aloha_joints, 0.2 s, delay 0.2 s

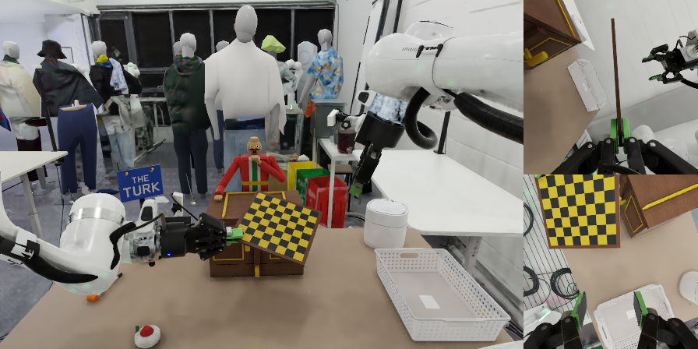R joints 2 -36 11 -128 22 105 -61, 390 -231 352, 15 29 -95, 94 -34 5, 66. L joints -59 -30 30 -158 -114 131 78, 346 36 252, 19 -98 -4, -34 -11 93, 6. Camera -309 -22 623, 94 0 -33, 0 -100 -1
[-1.030, -0.518, 0.523, -2.764, -1.981, 2.291, 1.367, 0.07, 0.035, -0.620, 0.189, -2.233, 0.379, 1.826, -1.060, 0.79]

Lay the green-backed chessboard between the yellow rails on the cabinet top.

[-1.031, -0.602, 0.454, -2.930, -2.584, 2.354, 1.503, 0.00, 0.142, -0.440, 0.253, -2.159, 0.457, 1.954, -1.220, 0.79]
